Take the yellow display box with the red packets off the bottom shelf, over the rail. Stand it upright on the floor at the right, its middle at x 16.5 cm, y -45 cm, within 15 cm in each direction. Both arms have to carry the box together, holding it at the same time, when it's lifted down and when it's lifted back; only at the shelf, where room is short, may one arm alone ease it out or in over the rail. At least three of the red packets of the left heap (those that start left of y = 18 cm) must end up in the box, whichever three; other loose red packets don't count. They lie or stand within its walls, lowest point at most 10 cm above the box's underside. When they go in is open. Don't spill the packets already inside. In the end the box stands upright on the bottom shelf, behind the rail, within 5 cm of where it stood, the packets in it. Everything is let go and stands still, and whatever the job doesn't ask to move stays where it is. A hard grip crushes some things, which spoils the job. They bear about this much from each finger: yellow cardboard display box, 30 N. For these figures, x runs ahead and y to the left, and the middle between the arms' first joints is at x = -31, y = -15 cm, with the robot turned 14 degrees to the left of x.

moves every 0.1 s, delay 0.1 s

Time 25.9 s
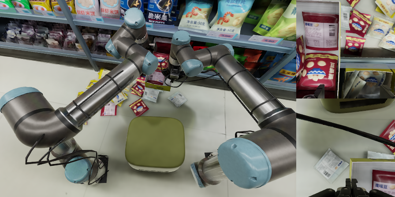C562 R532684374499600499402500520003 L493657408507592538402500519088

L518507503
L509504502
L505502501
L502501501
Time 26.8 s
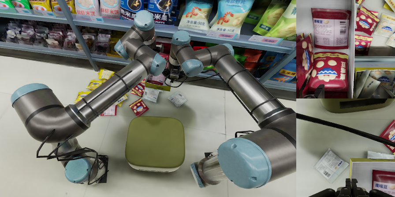C562 R532684374500600499402500520003 L500659409507592538402499520088

L501508507500500500460
L502513511500500500460
L503517513
L504518514499500500460
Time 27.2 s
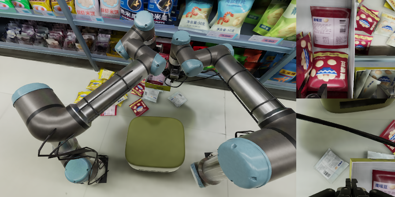C562 R532684374500600499402500520003 L500661410507592539402499520073

L504517514500500500460
L504515512500500500470
L503514510500500500471
L502514508500500500474
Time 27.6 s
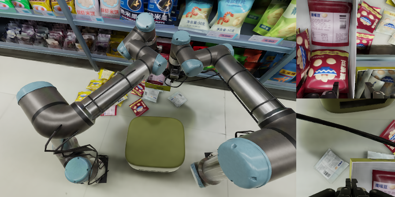C562 R532684374500600499402500520003 L501665413507592538402499520040

L501514507500500500484
L501514506
L501514505
L501513505
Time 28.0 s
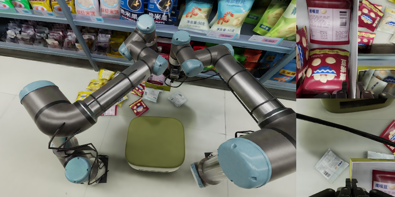C562 R532684374500600499402500520003 L501668415507592539402500520019

L500512504
L500511504
L500510503
L500509503
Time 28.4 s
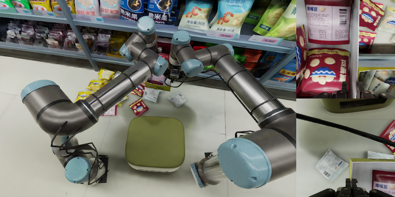C562 R532684374500600499402500520003 L501670416507592539402500520019

L500508502
L500508502
L500507502
L500507502
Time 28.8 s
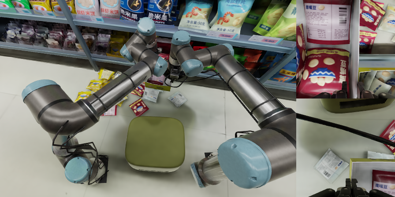C562 R532684374500600499402500520003 L501672417507592539402500520019

L500506502
L500506501
L500506501
L500506501
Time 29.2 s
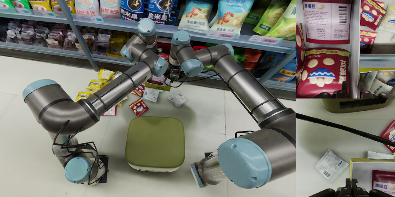C562 R532684374500600499402500520003 L502673418507592539402500520019

L500506501
L500506501
L499506501
L499505501
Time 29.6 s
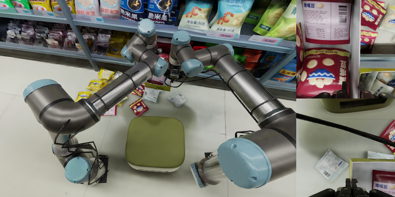C562 R532684374500600499402500520003 L502674418507592539402500520019

L498505502
L499504501
L499504501499500500493
L499503500499500500493
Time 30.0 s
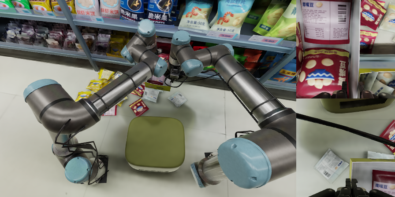C562 R532684374500600499402500520003 L501675418507592539402500520019

L499503500499500500493
L499502500
hold
hold
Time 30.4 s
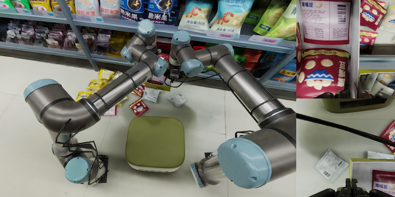C562 R532684374500600499402500520003 L501675418507592538402500520012

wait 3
L501500500500500500492
L501500500500500500492
L501500500500500500492
hold
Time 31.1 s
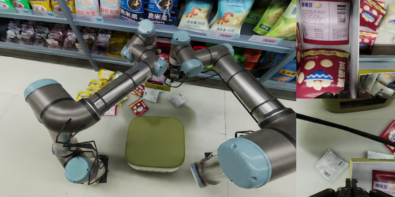C562 R532684374500600499402500520003 L501675418507592538402500520010

L500500500501500500495
hold
hold
hold
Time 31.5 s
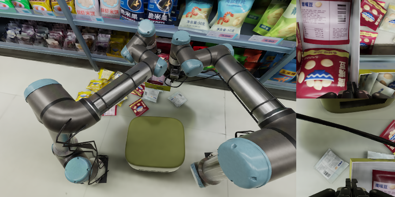C562 R532684374500600499402500520003 L501675419507592538402500520004

hold
hold
hold
hold
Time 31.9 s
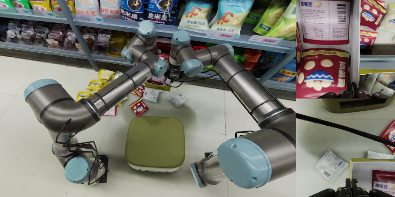C562 R532684374500600499402500520003 L501676419507592539402499520004

R500494500 L500493500
R500488500 L500487500
R500482500 L500482500
R500482501 L500482500
R500485501 L500487500
R500490501 L500492500
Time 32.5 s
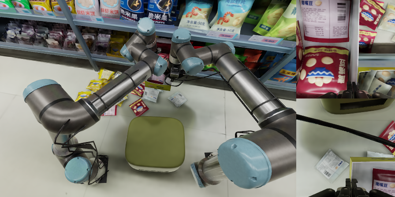C562 R532682374500600499402500520003 L501672418507592539402500520004

R500494500 L501495500
R500496500 L501497501
R500497500
R500497500
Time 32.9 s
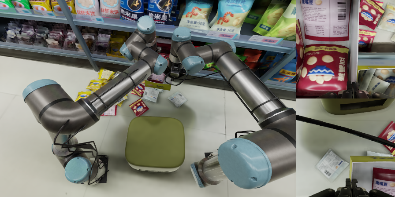C562 R532680374500600499402500520003 L501671418507592539402500520004

hold
L500502500
L500503500
L500503500
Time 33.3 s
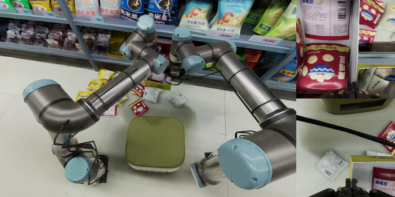C562 R532679374500600499402500520003 L501670418508592539402500520004

L500503500
L500502500
hold
hold
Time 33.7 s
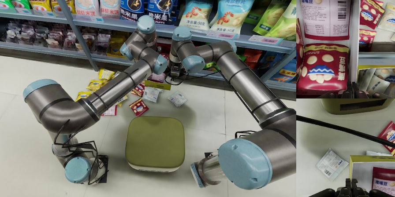C562 R532679374500600499402500520003 L501671419507592539402500520004

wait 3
R499500495 L499498494
R498498489 L498497488
R497497483 L497495483
R496495479 L496492479
R496495477 L495491477
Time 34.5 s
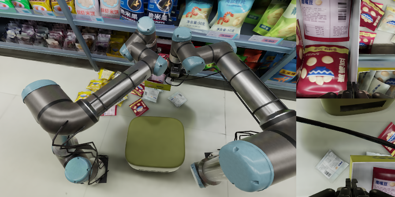C562 R531679373499600500402500520003 L501671416507592538402499520004

R495494476 L495491477
R495494475 L495491476
R495495475 L495493476
R495496475 L494494476
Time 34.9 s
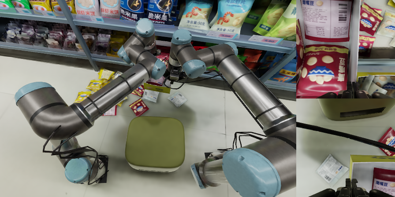C562 R530678367499600500402500520003 L500669411507592538402499520004

R495497475 L494495475
R495498475 L494496475
R495498474 L495496475
R496499474 L495496475
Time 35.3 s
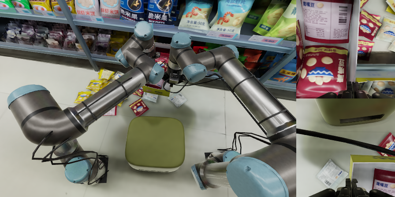C562 R529677361499600500402500520003 L499668405507592538402499520004

R496499474 L495496475
R497499480 L496496481
R498499480 L497497481
R499500480 L499498481
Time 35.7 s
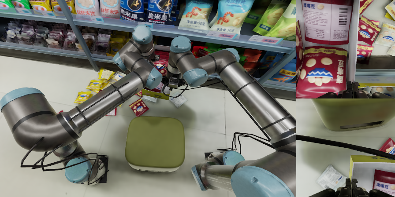C562 R528677356499600500402500520003 L498668399507592538402499520004

R500500478 L500498479
R501501476 L501499477
R501501475 L501499476
R502501475 L501499475
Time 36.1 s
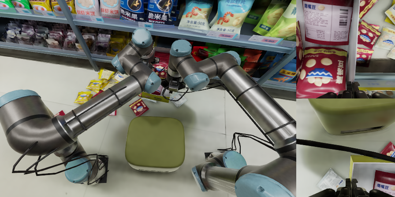C562 R528677351500600500402500520003 L497668395507592538402499520004

R502501476 L501499476
R507503479 L506501480
R511505483 L511503484
R516507486 L515505487
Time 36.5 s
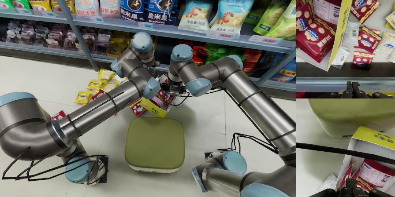C562 R529677345499600500402500520003 L498668389507592538402499520004

R519508489 L518506489
R520509491 L520506490
R521509491 L521508491
R521509491 L521509491
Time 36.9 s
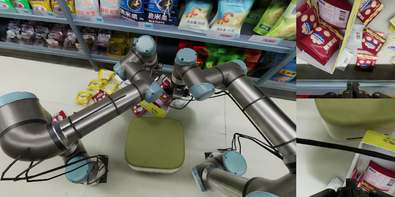C562 R533679342500600499402500520003 L502670386508592539402500520004

R522510492 L521509492
R522510493 L521510493
R522511494 L522510494
R522511495 L522510495
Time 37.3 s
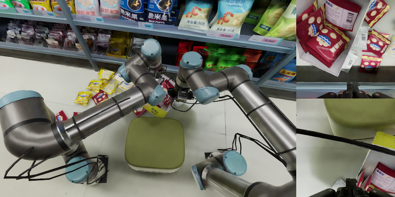C562 R538681340500600499402500520003 L507672384507592538402500520004

R522511495 L522510495
R522511495 L523509495
R522511495 L523509495
R517508496 L518507496
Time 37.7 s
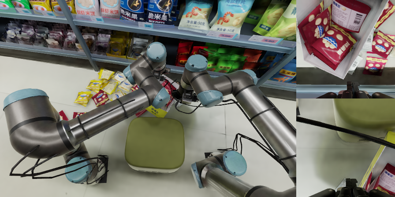C562 R543683339500600499402500520003 L512675383507592538402499520004

R517509496 L518507497
R517509496 L518507497
R519510496 L519508497
R520510496 L521509496
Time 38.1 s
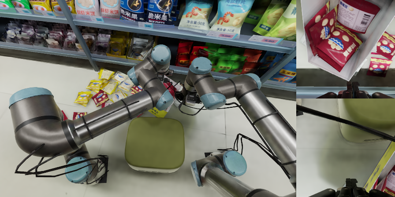C562 R547686338500600499402500520003 L517677382507592538402499520004

R521511496 L521509496
R522511496 L522510496
R522511495 L522510496
R517509496 L518507497
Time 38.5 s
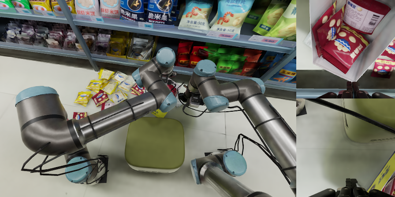C562 R552688337500600499402500520003 L522679381507592538402499520004

R517509496 L518507497
R517509497 L518507497
R519510496 L519508497
R521511496 L521509496
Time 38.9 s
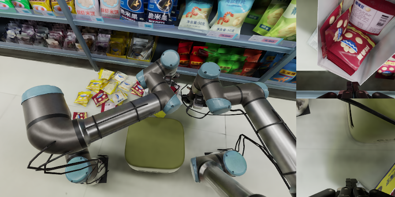C562 R557690336499600499402500520003 L526682380507592538402499520004

R521511496 L522510496
R522512496 L522510496
R522512496 L522510496
R517509497 L517508497
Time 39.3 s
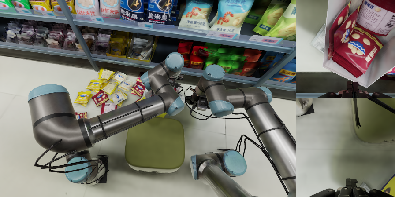C562 R562693335499600499402500520003 L531684379507592538402499520004

R517509497 L518508498
R517510497 L518508498
R519511497 L520509497
R520511496 L521509497
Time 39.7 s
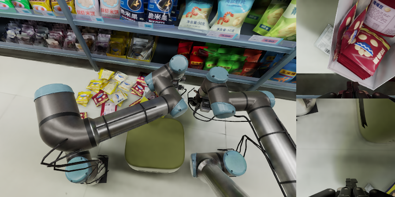C562 R566695334499600499402500520003 L535687378507592538402499520004

R521512496 L522510497
R522512496 L522510497
R522512496 L522510497
R517509497 L517508497
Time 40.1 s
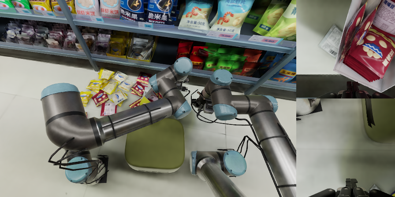C562 R571698333499600499402500520003 L540689377507592538402499520004

R517509497 L517508497
R517510497 L518508497
R519511497 L520509497
R520512497 L521510497
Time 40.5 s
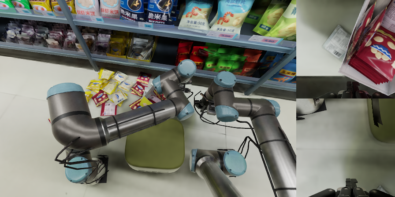C562 R575700332499600499402500520003 L544691376507592538402499520004

R521512497 L522510497
R522512497 L522511497
R522512496 L522511497
R517509497 L517508498
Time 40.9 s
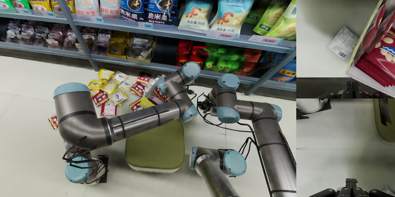C562 R580703331499600499402500520003 L549694375507592538402499520004

R517510497 L517508498
R517510497 L518508498
R519511497 L519509498
R520512497 L521510497
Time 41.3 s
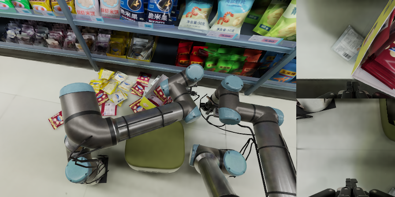C562 R584705331499600499402499520003 L553697375507592538402499520004

R521512497 L522511497
R521513497 L522511497
R522513497 L522511497
R517510497 L517509498
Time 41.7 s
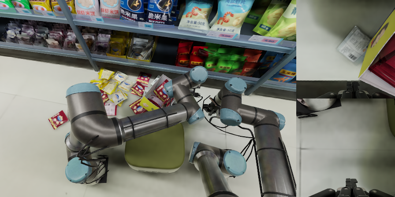C562 R589708330499600499402499520003 L558699374507592538402499520004

R517510497 L517509498
R517510497 L518509498
R518511497 L519510497
R520513497 L520511497
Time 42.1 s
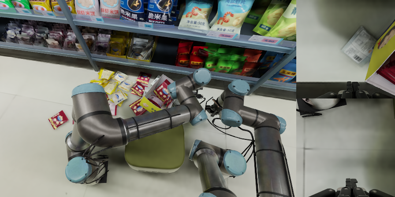C562 R593710329499600500402499520003 L562702373507592538402499520004

R520513496 L521512497
R521514496 L521512497
R521514496 L522512497
R516511497 L517509498
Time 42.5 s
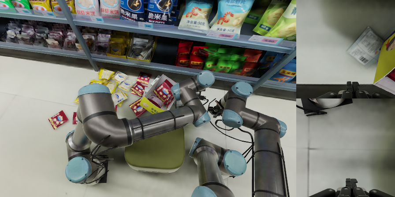C562 R598714328499600500402499520003 L567705372507592538402499520004

R515512497 L516510498
R515513498 L516512498
R516515497 L516514498
R517516497 L517515497
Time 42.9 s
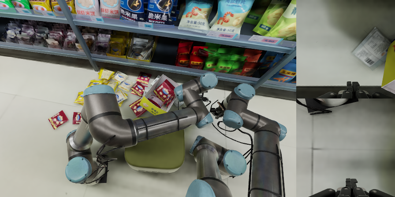C562 R602716328499600500402499520003 L571708372507592538402499520004

R517517497 L518516497
R517518497 L518517497
R517518497 L518517497
R514520497 L515519498
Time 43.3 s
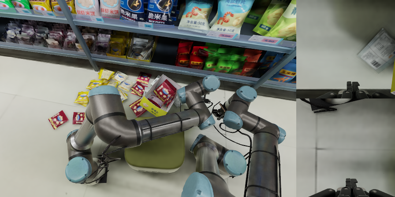C562 R606720327499600500402500520003 L575712371507592538402499520004

R511522498 L511520499
R508523498 L508521499
R506524499 L506522500
R504525499 L505524499
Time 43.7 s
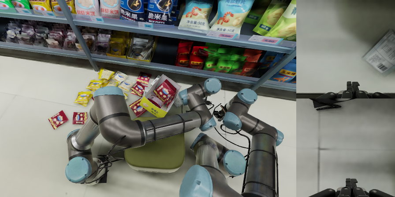C562 R609725326499600500402500520003 L578716370507592538402500520004

R504525499 L504525499
R503522499 L504522499
R502518499 L503518500
R502514499 L502513500
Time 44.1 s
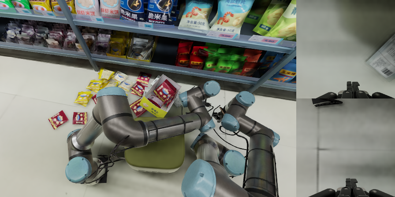C562 R610731326499600500402500520003 L579722370507592539402500520004

R501509499500500500514 L501509500500500500517
R501506499500500500507 L500505500500500500517
R500503499500500500507 L500503500500500500517
R500502499500500500507 L500502500500500500517
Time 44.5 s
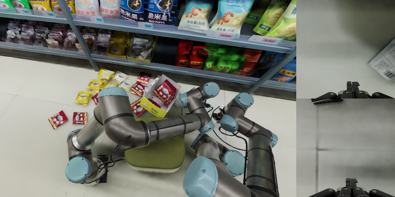C562 R610733326500600500402500520007 L579724370508592539402500520007

L500501500500500500510
hold
hold
hold
